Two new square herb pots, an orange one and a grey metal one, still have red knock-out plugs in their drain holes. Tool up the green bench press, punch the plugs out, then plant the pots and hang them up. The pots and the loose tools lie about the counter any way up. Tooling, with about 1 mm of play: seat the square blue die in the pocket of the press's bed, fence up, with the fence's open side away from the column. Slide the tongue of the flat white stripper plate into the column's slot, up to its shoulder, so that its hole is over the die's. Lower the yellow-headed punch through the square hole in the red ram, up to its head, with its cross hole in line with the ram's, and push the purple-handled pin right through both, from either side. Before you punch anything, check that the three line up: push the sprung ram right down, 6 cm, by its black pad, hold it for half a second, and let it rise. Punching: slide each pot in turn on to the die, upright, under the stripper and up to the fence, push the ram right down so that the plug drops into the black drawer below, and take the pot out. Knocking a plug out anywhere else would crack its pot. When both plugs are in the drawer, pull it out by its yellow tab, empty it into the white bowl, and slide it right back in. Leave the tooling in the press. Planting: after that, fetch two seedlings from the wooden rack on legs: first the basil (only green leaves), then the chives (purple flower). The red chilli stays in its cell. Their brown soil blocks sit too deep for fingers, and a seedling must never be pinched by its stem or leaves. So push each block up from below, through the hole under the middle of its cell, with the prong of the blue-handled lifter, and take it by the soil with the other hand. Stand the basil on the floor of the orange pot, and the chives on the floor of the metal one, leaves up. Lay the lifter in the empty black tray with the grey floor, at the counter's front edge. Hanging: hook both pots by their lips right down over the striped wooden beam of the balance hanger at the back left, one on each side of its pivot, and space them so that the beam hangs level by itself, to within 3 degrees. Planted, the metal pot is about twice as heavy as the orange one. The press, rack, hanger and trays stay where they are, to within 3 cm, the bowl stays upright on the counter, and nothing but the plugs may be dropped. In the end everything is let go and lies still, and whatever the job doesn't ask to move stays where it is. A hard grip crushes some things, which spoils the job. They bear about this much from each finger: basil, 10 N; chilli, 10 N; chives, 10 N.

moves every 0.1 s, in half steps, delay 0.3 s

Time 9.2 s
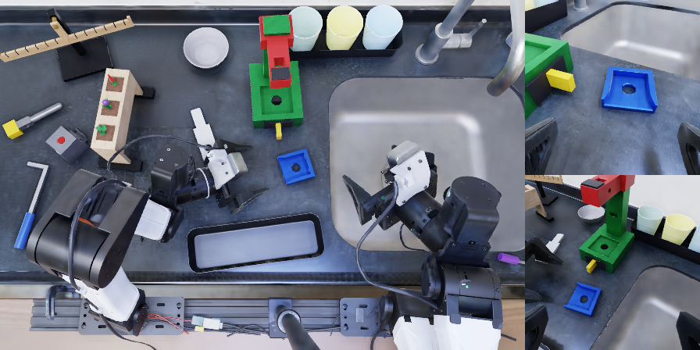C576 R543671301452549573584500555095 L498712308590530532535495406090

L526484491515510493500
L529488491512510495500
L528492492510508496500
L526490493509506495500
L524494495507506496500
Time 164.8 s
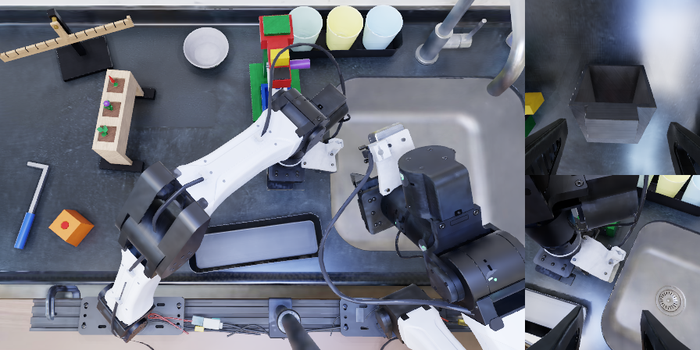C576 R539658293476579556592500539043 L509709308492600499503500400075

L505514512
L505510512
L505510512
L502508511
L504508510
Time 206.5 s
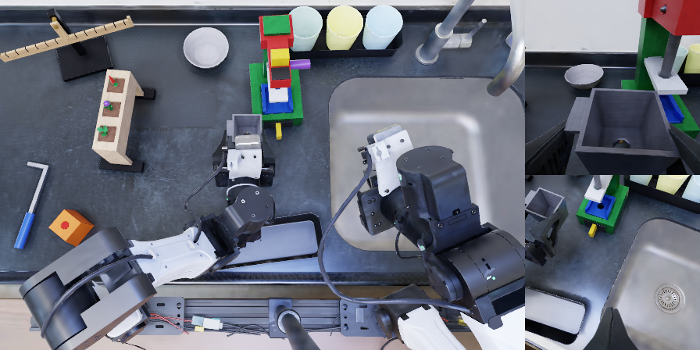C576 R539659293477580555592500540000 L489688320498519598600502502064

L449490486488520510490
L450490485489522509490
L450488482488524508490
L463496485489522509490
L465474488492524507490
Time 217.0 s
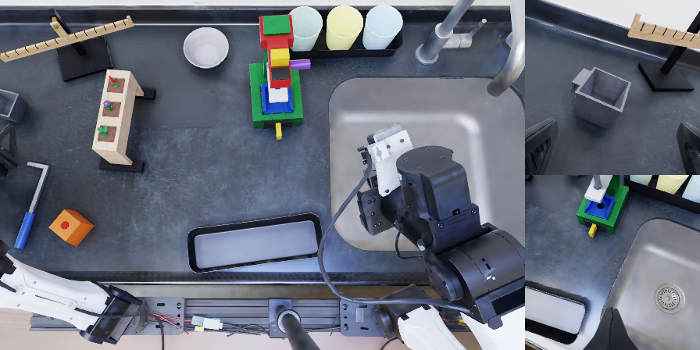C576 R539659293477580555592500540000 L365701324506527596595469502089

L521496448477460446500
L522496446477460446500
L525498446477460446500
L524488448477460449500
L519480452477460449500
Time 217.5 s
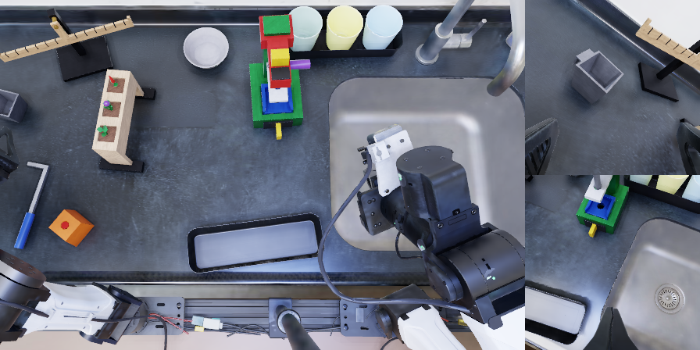C576 R539659293477580555592500540000 L370696317496539592582448526089

L521478450477460449500
L520476453480460449500
L520470453479460452500
L523470453479460452500
L522472455481460453500
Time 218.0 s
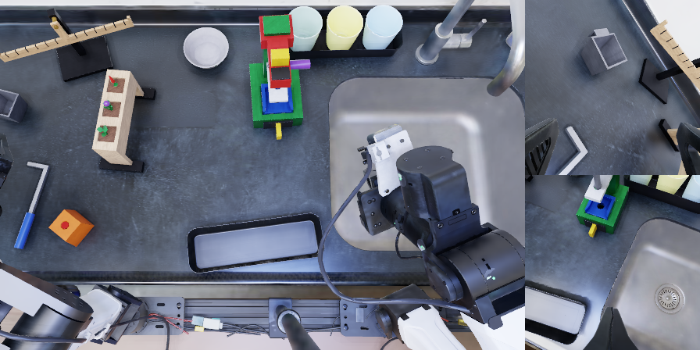C576 R539659293477580555592500540000 L374690309488553584558435549089

L522476455482460455500
L522492455482460455500
L522504455482460455500
L522516455480458456500
L520518453480458456500
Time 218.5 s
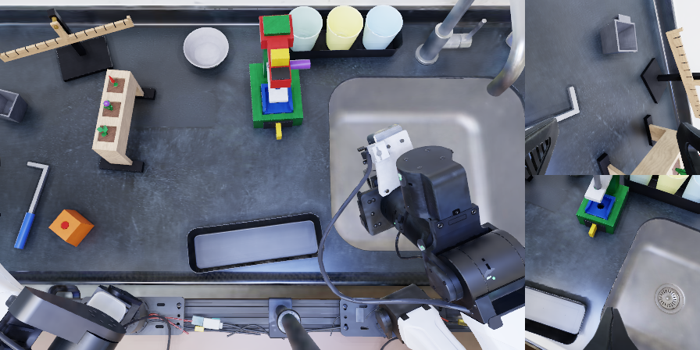C576 R539659293477580555592500540000 L379684301486566573526431567089

L519518455482458458500
L517514456483458459500
L520518456483460459500
L520520456482458458500
L519522455480458456500
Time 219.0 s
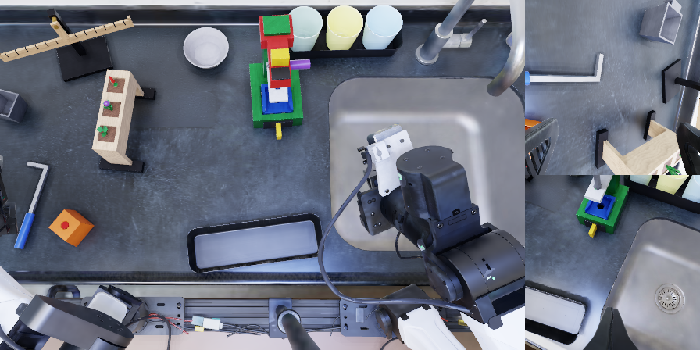C576 R539659293477580555592500540000 L384688294490577562496437578089

L520524456480458456500
L520526456479458455500
L522530455478458453500
L523530453476458452500
L526528454476458452500
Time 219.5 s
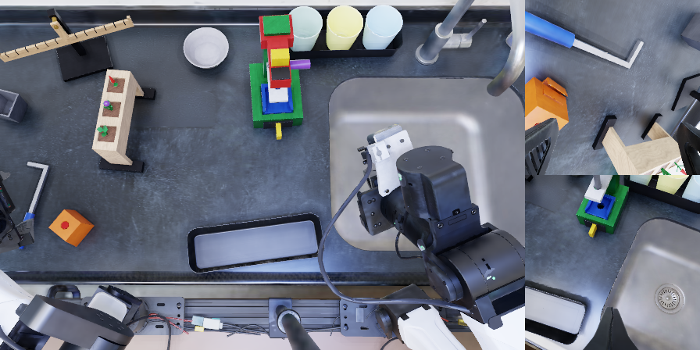C576 R539659293477580555592500540000 L389692287497585552467450580089

L527528455478458453500
L527528455478460453500
L529528454478460453500
L530530455476462454500
L525522465481470463500
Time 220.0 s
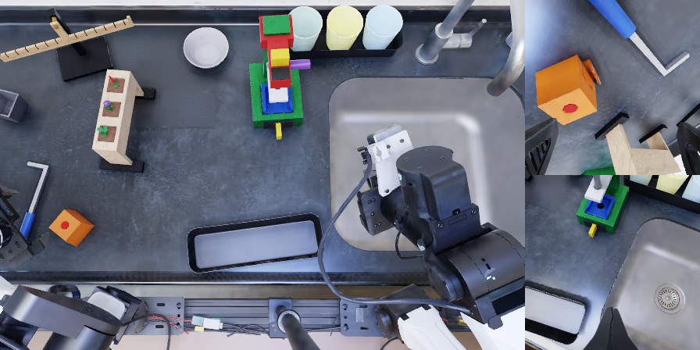C576 R539659293477580555592500540000 L393697280508590542441470575089

L526524472484474466500
L524524476487476469500
L524526476487478469500
L526524478489482472500
L525526483492486475500
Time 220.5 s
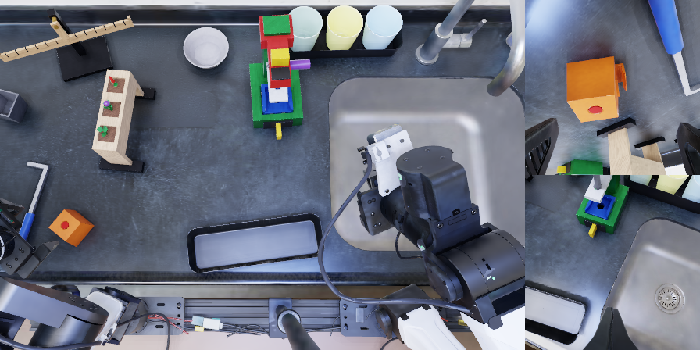C576 R539659293477580555592500540000 L396701275517591537426487566089

L528528489492488478500
L526530493493490480500
L521530497496492483500
L516526497497492484500
L514522498497492487500
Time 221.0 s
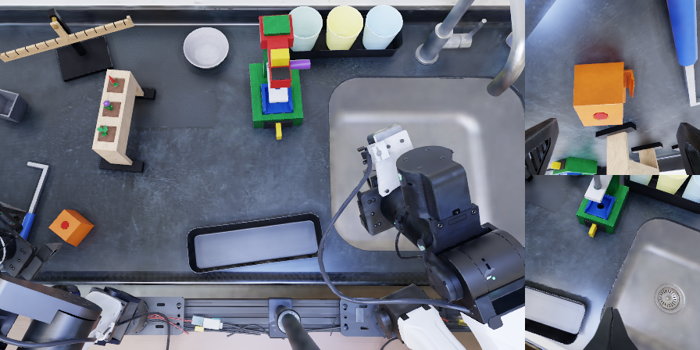C576 R539659293477580555592500540000 L397703274520591535422493562089

L513518499498494489500
L513516499498494489500
L513514499498494489500
L514514498498494489500
L513512499498496489500
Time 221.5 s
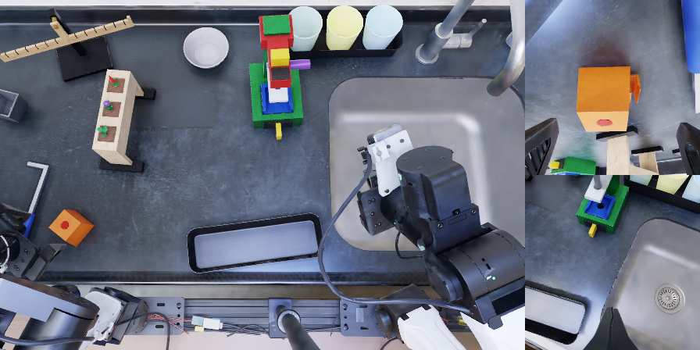C576 R539659293477580555592500540000 L397705273522591535421495561089

L508506501501498492500
L505502503
L504498502
L504498502
hold
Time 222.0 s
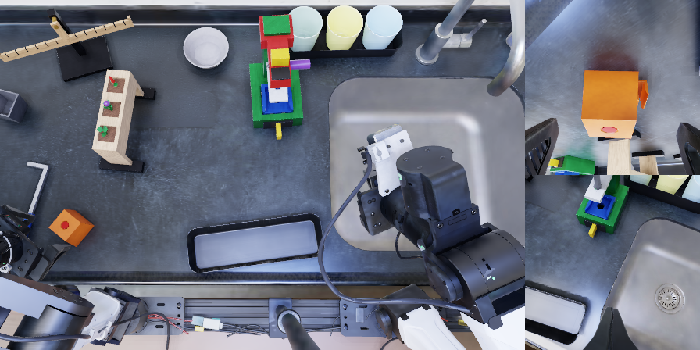C576 R539659293477580555592500540000 L399707273525591534420500559089

hold
hold
hold
L496514511503498503500
L488528523505496506500
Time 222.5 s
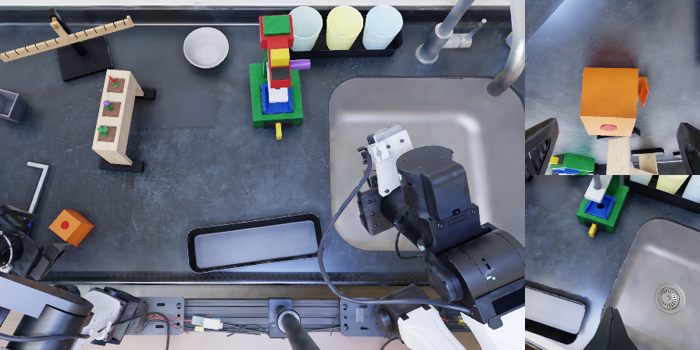C576 R539659293477580555592500540000 L399707274526590535419500559089

L495542531505496506500
L497546537505496506500
L501544531504498505500
L500540524502498506500
L500534516501498504500
L505530512498500501500
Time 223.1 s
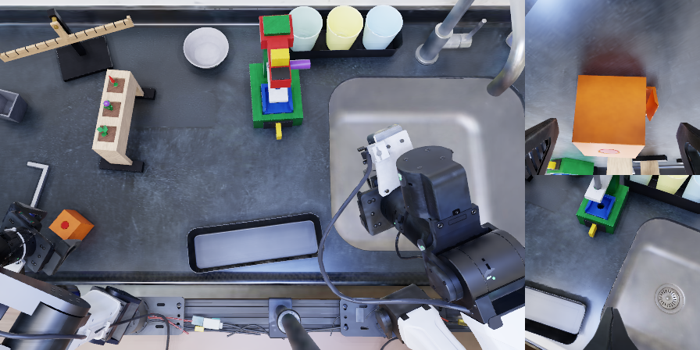C576 R539659293477580555592500540000 L402713276527590536419501559089

L498518510
L494510508
L490504506
L491502505
L493502504
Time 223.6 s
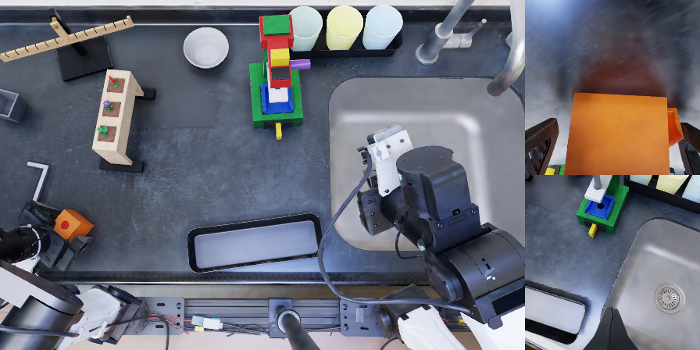C576 R539659293477580555592500540000 L404719278528589535419503559089

L493502504
L494502502
L497502503
L496502501500500503460
L497502500500500503460
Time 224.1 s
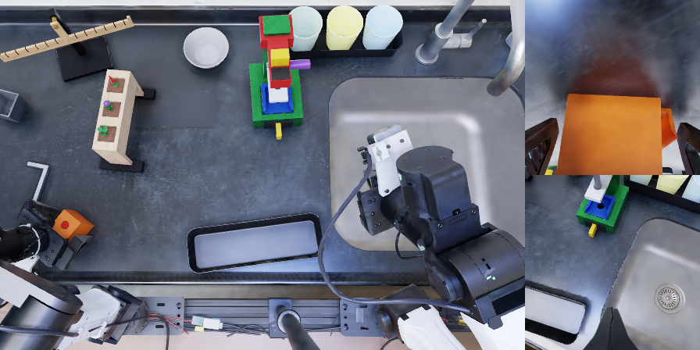C576 R539659293477580555592500540000 L404719278527590535419501559089

L499502498498500501460
L500500497498500501460
L500500497498500501460
L500500497498500501460
L505476496499500498490
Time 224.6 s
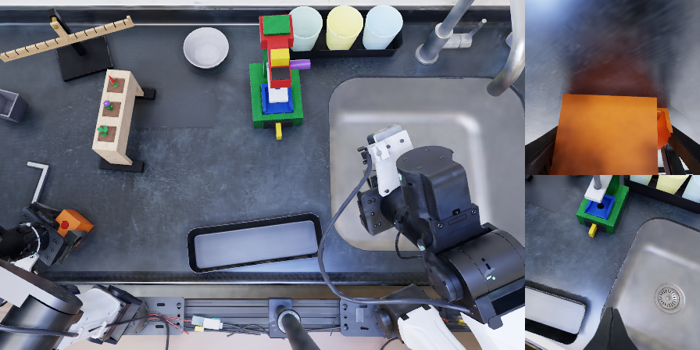C576 R539659293477580555592500540000 L403719279526590536419500559063

L510452494496500495490
L505442496499500498490
L494434500500500503490
L493450501
L497466497
L503476495
